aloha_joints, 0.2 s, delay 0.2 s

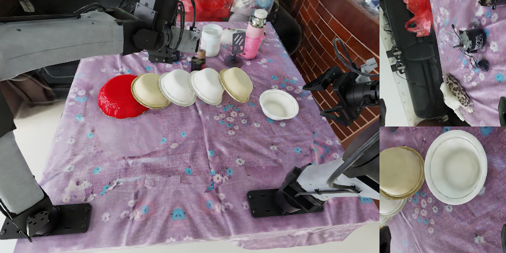R joints -49 73 59 -66 -38 -4, 230 -416 166, 56 30 -77, -47 -65 -59, 98. L joints -44 108 91 -16 -29 76, 445 -6 231, 86 -16 -48, -46 14 -88, 98. Camera -101 -13 561, 55 -8 -83, -8 -100 5
[-0.765, 1.885, 1.591, -0.281, -0.502, 1.319, 0.99, -0.854, 1.269, 1.027, -1.146, -0.665, -0.067, 1.00]

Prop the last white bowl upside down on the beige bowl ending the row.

[-0.645, 1.772, 1.624, -0.436, -0.412, 1.160, 1.00, -0.962, 1.262, 0.911, -1.093, -0.803, -0.004, 1.00]
